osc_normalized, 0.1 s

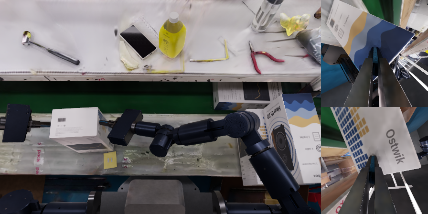R 359 241 319, 22 91 -35, -86 35 38, 0. L 347 461 325, 14 -78 -61, 60 -42 68, 0. Camera 74 -10 1261, 36 0 -93, 0 -100 0

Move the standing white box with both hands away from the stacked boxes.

[-0.001, 0.001, 0.005, 0.000, 0.000, 0.000, 1.00, 0.001, -0.002, 0.004, 0.000, 0.000, 0.000, 1.00]
